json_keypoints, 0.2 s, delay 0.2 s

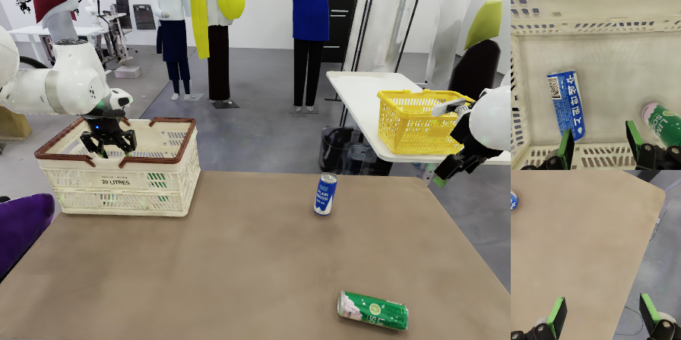R 465 -456 217, 30 -4 -95, 40 -90 17, 88. L 622 439 137, 14 1 -99, 11 -99 1, 66. Camera -89 15 612, 82 0 -58, 2 -100 2
{"right": {"points": [428.7, -450.8, 331.5, 443.3, -407.3, 208.2, 486.9, -504.1, 226.2]}, "left": {"points": [604.4, 437.4, 256.1, 626.7, 396.1, 137.7, 617.0, 481.2, 137.1]}}

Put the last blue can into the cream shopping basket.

{"right": {"points": [428.7, -450.8, 331.5, 443.2, -407.4, 208.2, 486.9, -504.0, 226.2]}, "left": {"points": [589.4, 342.3, 330.0, 611.9, 290.4, 211.3, 603.5, 397.7, 211.5]}}
